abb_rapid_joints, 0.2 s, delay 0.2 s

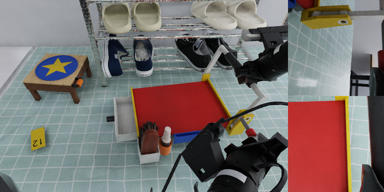R joints 7 88 -72 1 49 1, 387 -239 204, 49 7 -87, 13 -99 0, 26. L joints -86 105 -68 -78 -40 -16, 188 -176 208, 68 -66 -31, 5 -39 92, 16. Camera 6 48 538, 69 0 -72, -1 -100 -1
T_ROB_R: MoveAbsJ [7.3,88.3,-72.3,0.9,48.6,0.8], vmax, fine, tool0;
T_ROB_R: g_MoveTo 25.8;
T_ROB_L: MoveAbsJ [-86.4,105.1,-67.8,-77.8,-40.0,-15.6], vmax, fine, tool0;
T_ROB_L: g_MoveTo 15.6;

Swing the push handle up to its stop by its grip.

T_ROB_R: g_MoveTo 25.1;
T_ROB_L: MoveAbsJ [-85.7,116.3,-74.8,-70.2,-41.8,-24.2], vmax, fine, tool0;
T_ROB_L: g_MoveTo 0.0;
